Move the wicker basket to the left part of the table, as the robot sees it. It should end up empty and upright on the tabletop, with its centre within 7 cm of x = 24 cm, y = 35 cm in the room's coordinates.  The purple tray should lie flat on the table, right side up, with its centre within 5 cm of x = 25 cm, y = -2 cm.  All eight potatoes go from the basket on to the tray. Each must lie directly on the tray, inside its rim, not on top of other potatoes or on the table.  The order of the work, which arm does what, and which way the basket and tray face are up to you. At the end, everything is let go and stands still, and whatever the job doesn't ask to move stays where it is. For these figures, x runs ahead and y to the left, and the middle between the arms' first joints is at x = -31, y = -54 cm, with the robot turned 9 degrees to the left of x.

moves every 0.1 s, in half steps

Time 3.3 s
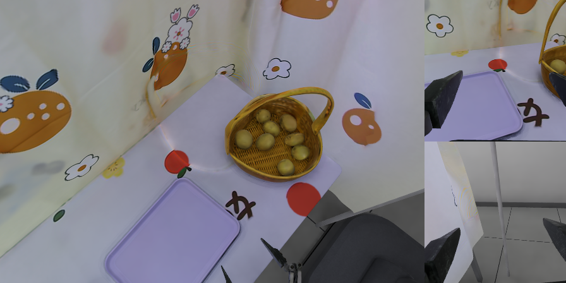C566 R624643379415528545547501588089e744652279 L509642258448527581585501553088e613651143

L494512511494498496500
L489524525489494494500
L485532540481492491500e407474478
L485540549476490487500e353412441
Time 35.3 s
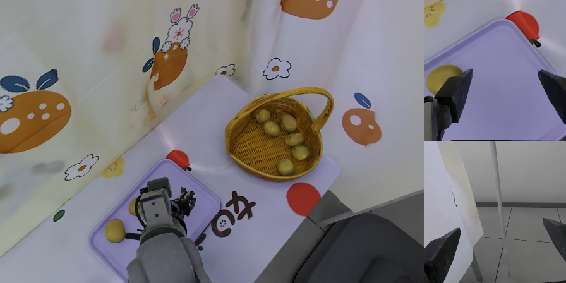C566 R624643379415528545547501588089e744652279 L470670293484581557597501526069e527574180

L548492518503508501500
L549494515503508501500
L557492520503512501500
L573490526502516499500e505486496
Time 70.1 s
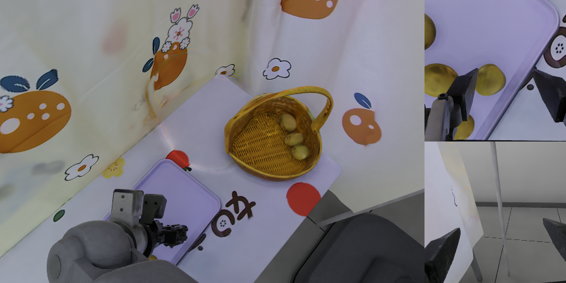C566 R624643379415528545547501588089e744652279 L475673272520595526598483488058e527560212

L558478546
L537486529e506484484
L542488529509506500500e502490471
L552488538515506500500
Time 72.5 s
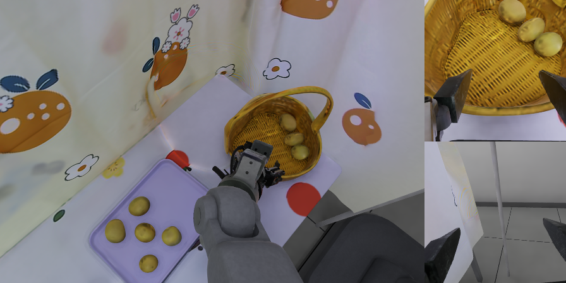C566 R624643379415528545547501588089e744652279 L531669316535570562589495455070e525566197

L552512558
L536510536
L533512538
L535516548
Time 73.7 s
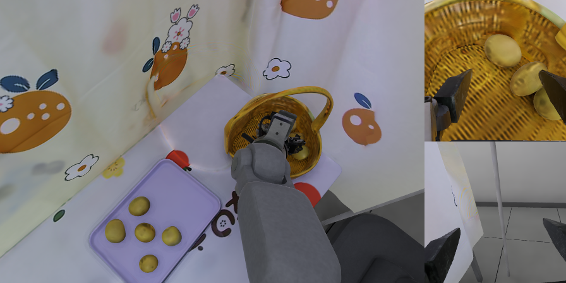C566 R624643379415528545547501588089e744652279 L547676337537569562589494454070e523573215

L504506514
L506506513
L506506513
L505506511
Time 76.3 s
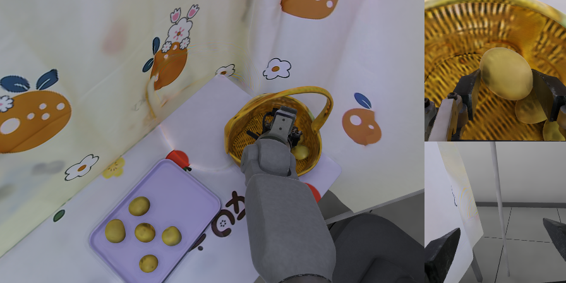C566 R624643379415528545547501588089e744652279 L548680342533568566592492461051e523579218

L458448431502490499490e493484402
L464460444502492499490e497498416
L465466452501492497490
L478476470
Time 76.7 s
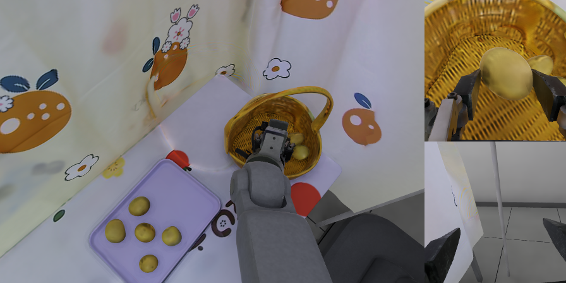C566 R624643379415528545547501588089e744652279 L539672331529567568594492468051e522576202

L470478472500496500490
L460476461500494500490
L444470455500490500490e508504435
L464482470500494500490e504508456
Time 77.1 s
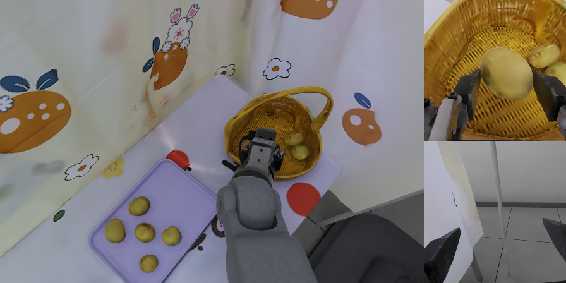C566 R624643379415528545547501588089e744652279 L531668324526568569596492472051e523575193

L468480477502494499490
L456482470500492500490
L436476461501488502490
L457484473501494502490
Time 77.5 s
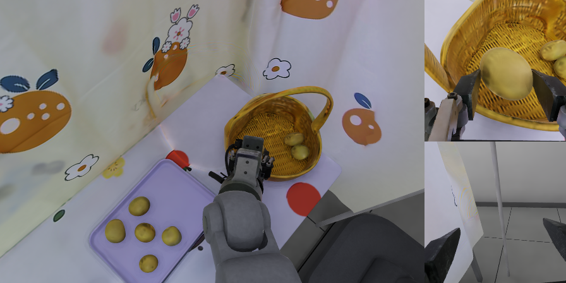C566 R624643379415528545547501588089e744652279 L522664318522568570597492478051e525576185

L458488475500494500490e506514469
L447488471500492500490e507516466
L429484464502488499490
L454490477502492499490
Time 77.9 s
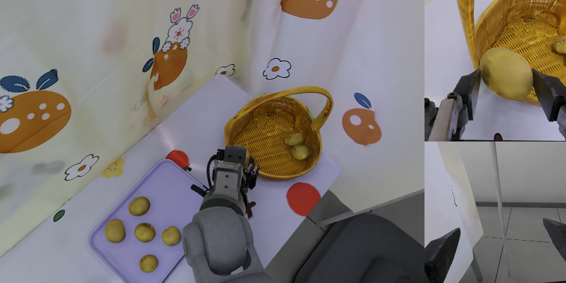C566 R624643379415528545547501588089e744652279 L512662312518568572598492483051e526578180

L454492477500492500490
L445494470500492500490
L427492465501490502490
L449496475500492500490
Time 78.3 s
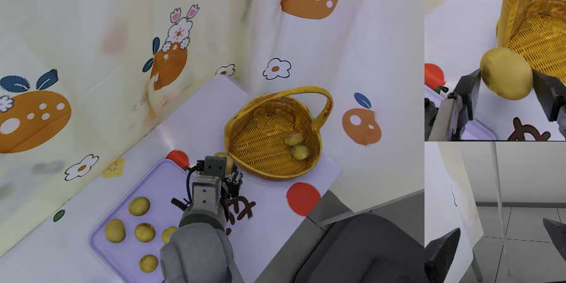C566 R624643379415528545547501588089e744652279 L502661307514568572599492488051e527578177

L453498478500494500490e502518486
L443502471500492500490e502522486
L427506465502488499490
L454506475500494500490
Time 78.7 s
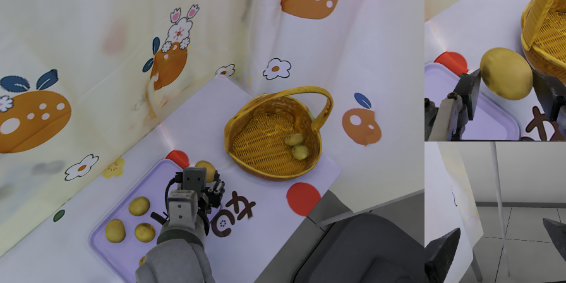C566 R624643379415528545547501588089e744652279 L491662302511567573599492493051e527581175

L454512477500494500490
L446518472500494500490
L433526462500492500490
L455518474
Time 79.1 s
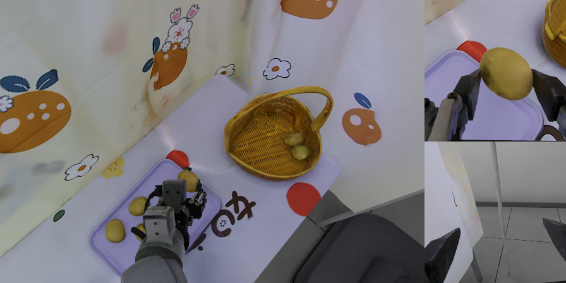C566 R624643379415528545547501588089e744652279 L481665296507567574600492497051e527583175

L461526476e497520503
L456536476e494526511
L444546468
L461530476
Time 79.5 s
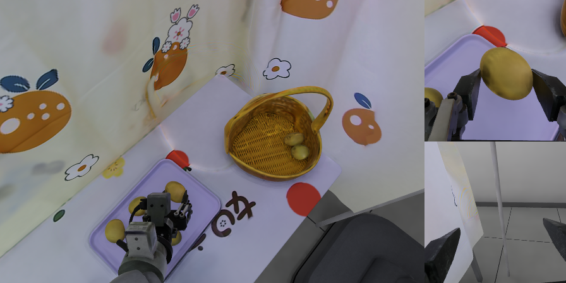C566 R624643379415528545547501588089e744652279 L473672292508567574600492497051e526587178

L469538481
L472552482
L472562477
L478554479
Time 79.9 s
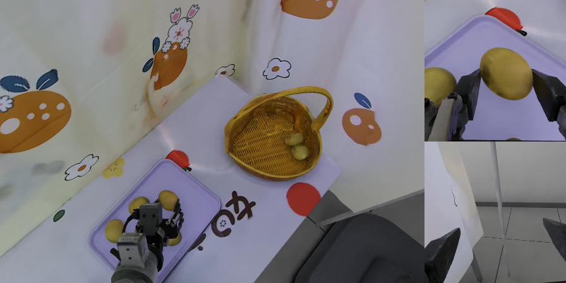C566 R624643379415528545547501588089e744652279 L468681289507567574600492497051e524591182

L487548486
L494538492e499526503
L497528493e502522499
L497512499500498500518
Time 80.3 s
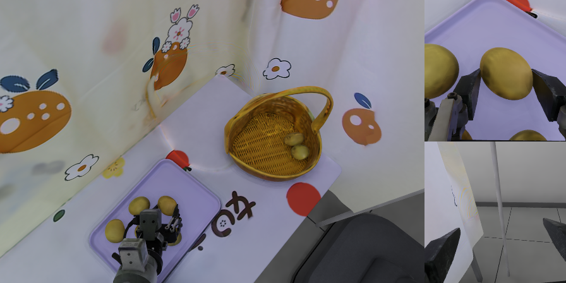C566 R624643379415528545547501588089e744652279 L466688287507567573600492498052e524595183

L500506500500498500518
L503502501500500500515
L504500500500500500505
L502484495
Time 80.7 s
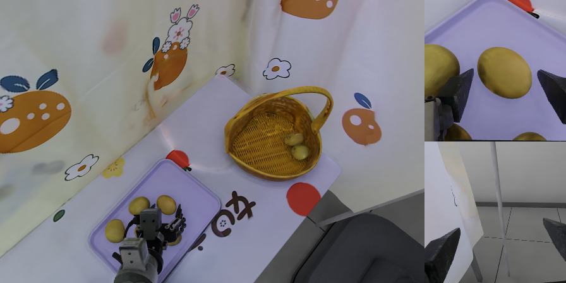C566 R624643379415528545547501588089e744652279 L466688287506568573600492499067e524595183

L500470489
L494450483
L497440479
L499460487
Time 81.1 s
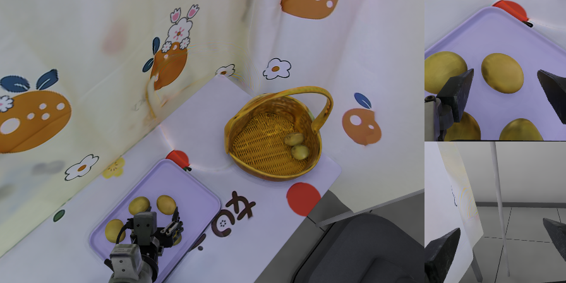C566 R624643379415528545547501588089e744652279 L465679284506567574600492499067e525591179

L501484497
L505500502
L504502500
L504502500
L504502500
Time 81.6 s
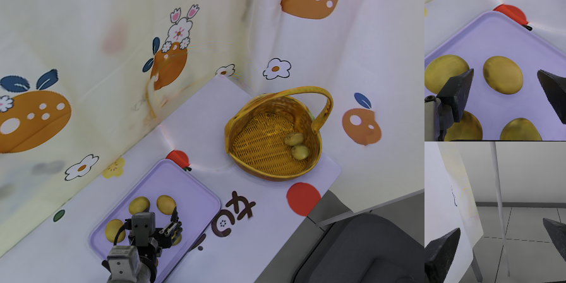C566 R624643379415528545547501588089e744652279 L465678284506567574600492499067e526591178

hold
hold
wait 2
L519486507
L538474516
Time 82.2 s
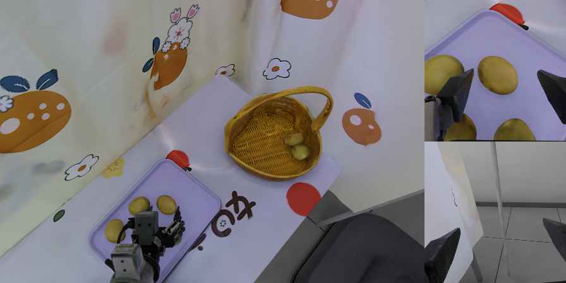C566 R624643379415528545547501588089e744652279 L468677284506568573600492499067e526590177

L556468527499504498500
L566472534499508498500
L568474535499510498500
L568478533498510496500
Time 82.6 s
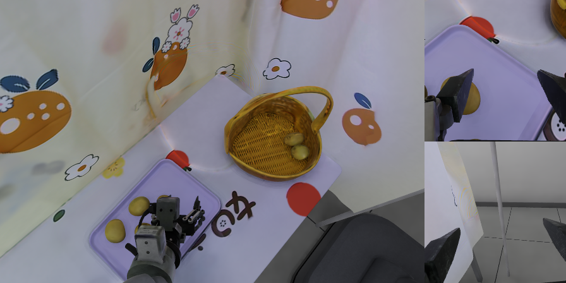C566 R624643379415528545547501588089e744652279 L481672290511569572599490494067e527588174

L566480534498510496500e503506492
L566482534499510498500e502510495
L546486525501506497500
L546492523499506498500
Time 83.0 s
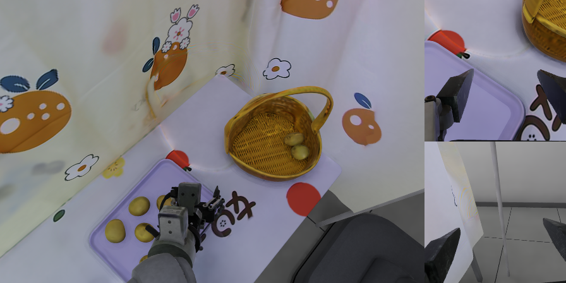C566 R624643379415528545547501588089e744652279 L492670296517569570599488488067e527588173

L554490526497508497500
L568486535498512496500
L545486528499508498500
L546492523499508498505
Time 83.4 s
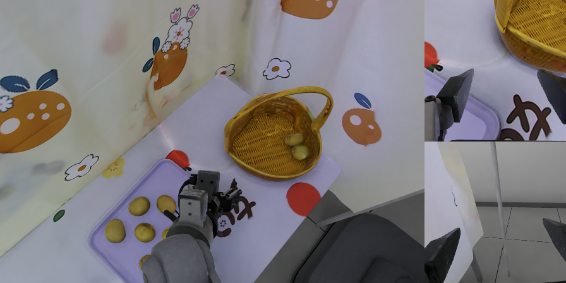C566 R624643379415528545547501588089e744652279 L502668300522571567597486483068e527587175

L555492530498508496505
L569492537497512497500
L547492527499508498500
L543494527499508498500e494508516
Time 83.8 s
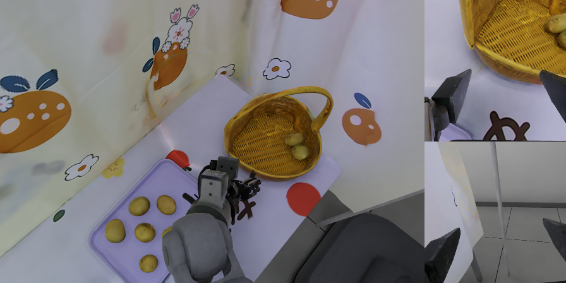C566 R624643379415528545547501588089e744652279 L513667306528571565596483477072e525587179

L551498530497508497500
L569498537498512495500
L549498526498508496500
L544504524497506499500
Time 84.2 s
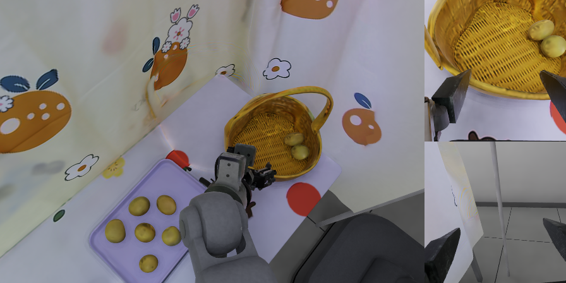C566 R624643379415528545547501588089e744652279 L523667312533572561594481472072e524588184

L553506531497508497500
L569508537498512495500
L545506526499508498500
L539512524499506498505
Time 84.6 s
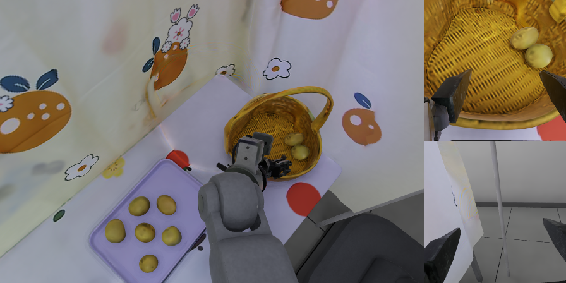C566 R624643379415528545547501588089e744652279 L534669317538572558592479466073e523588190

L547516531498506496505
L555520534497508497500
L540516526e495492537
L530514522499502498500e496490530
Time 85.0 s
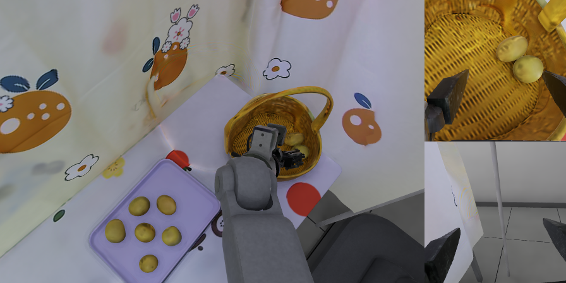C566 R624643379415528545547501588089e744652279 L544672323542572555590476463077e522589197

L523518516
L518516516500502500500
L514514511
L511510510
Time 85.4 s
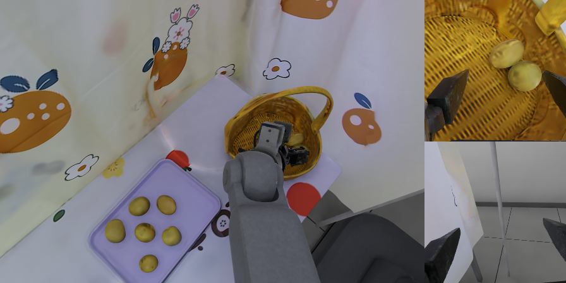C566 R624643379415528545547501588089e744652279 L547675326543572554589476461077e521589201

L509508509500500500500e499490518
L511508510e500486520
L508508507498502501500
L506506508
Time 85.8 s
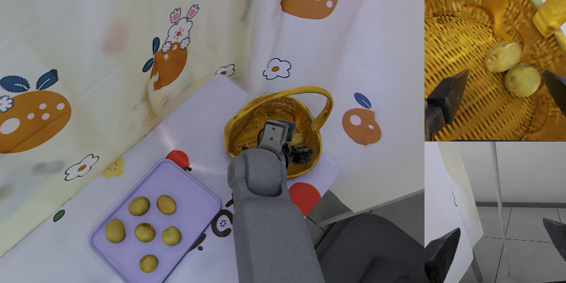C566 R624643379415528545547501588089e744652279 L550677327544572553588476460077e521587204

L503504507
L500502504
hold
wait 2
L506518513
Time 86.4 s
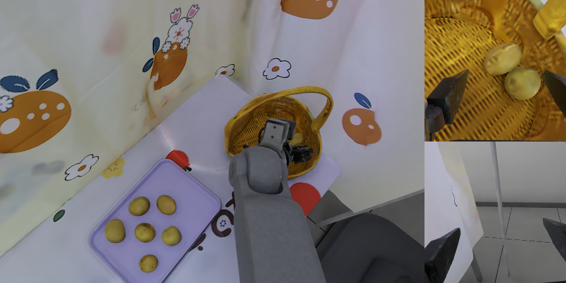C566 R624643379415528545547501588089e744652279 L551677328544572553589476461077e521588205

L513532523498498501500
L512526517
L509520516
L506520517
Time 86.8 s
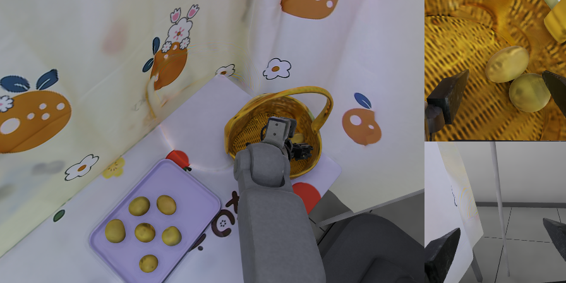C566 R624643379415528545547501588089e744652279 L553683332543573553589476461077e521590210

L510522517
L506518513e501496522
L502510510e501490517
L501510506
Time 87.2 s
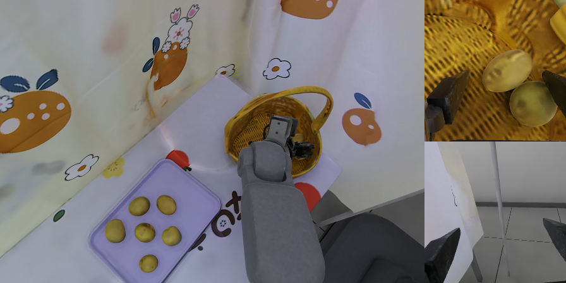C566 R624643379415528545547501588089e744652279 L555686334543573553589475461077e522591214

L501508508
L503510507
L505512506
L502510505
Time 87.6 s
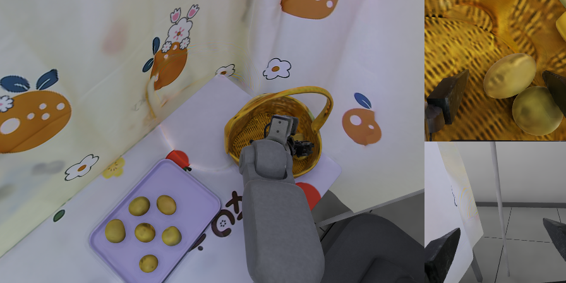C566 R624643379415528545547501588089e744652279 L556687336543573553589476461077e522591216

L502506504498498501461
L499502503498498501461
L501500502500500500470
L500500500501500502488
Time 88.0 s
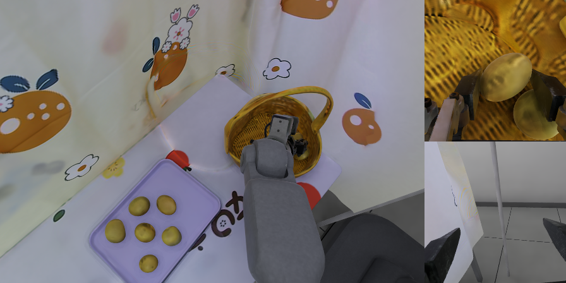C566 R624643379415528545547501588089e744652279 L556688336542573553589476462049e522592216

L500500500501500502489
L500500500500500500489
hold
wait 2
L490478492
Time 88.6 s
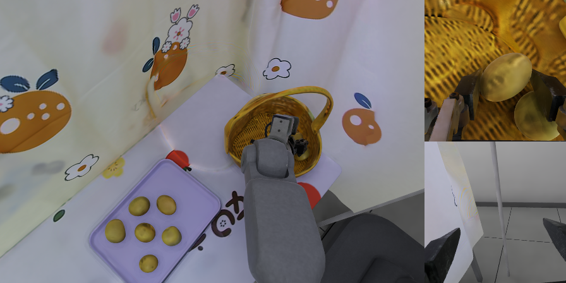C566 R624643379415528545547501588089e744652279 L556688336542574553589476462049e522591215

L480456485500496500490
L460434465503490501490
L455422450503490501490
L444426435502488499490
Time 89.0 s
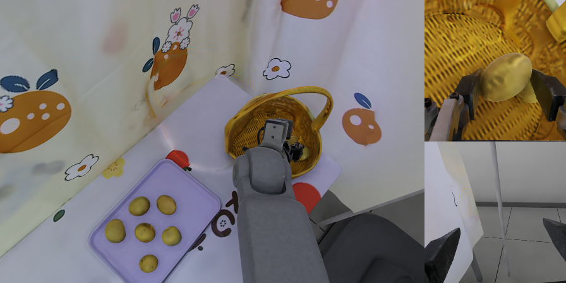C566 R624643379415528545547501588089e744652279 L547676327539574556592476468049e521585203

L443430431502488499490
L445450437500488500490
L453464449500490500490
L457472454500490500490
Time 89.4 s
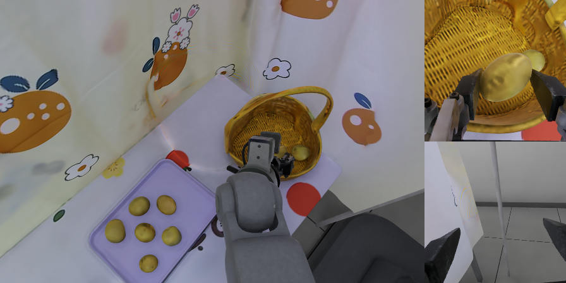C566 R624643379415528545547501588089e744652279 L536667316534573559594476476049e523581188

L468480468500494500490
L466486469500494500490
L455490463500492500490e513484466
L439488453501488502490e515484456
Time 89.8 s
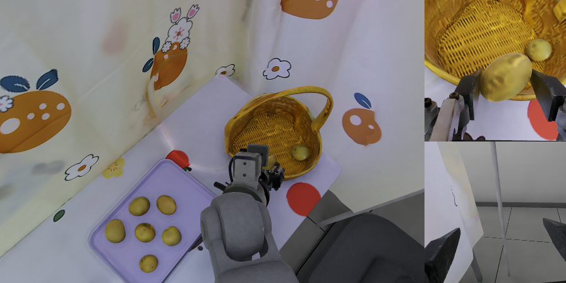C566 R624643379415528545547501588089e744652279 L528664308531574560595476481049e526580181

L458490471501492502490
L457498473500492500490
L448504468500492500490
L431508459500488500490
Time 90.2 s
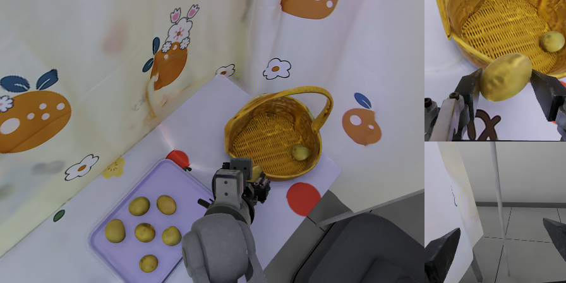C566 R624643379415528545547501588089e744652279 L519665301527574562596476486049e527580175

L453504473502492499490
L455510479501492502490
L446520474500492500490
L434528466500490500490
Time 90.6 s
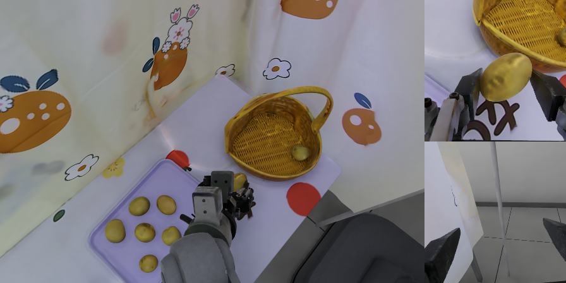C566 R624643379415528545547501588089e744652279 L509667296524573564597476491049e528581173

L452520476500492500490
L458524480500492500490
L452534480500492500490
L440544474500490500490
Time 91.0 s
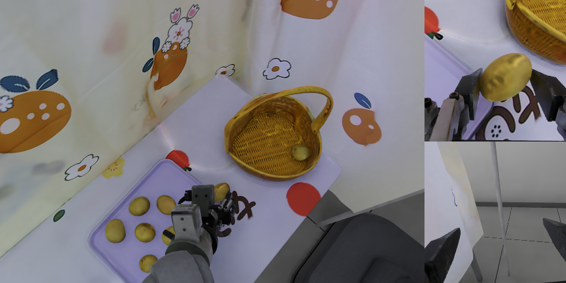C566 R624643379415528545547501588089e744652279 L499673292520573565597476497049e528583173

L459530481500494500490
L462534484497496499490
L457544487500496500490
L451548485500494500490
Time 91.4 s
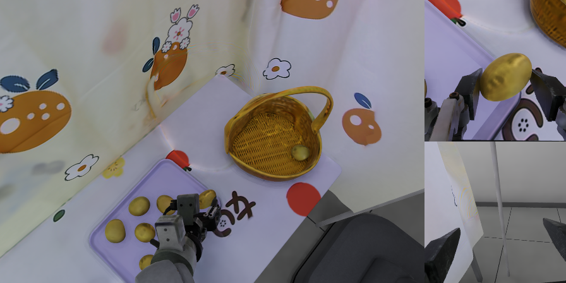C566 R624643379415528545547501588089e744652279 L491680289518573566597476500049e527585176

L461546482
L469542490
L480534496
L488526497
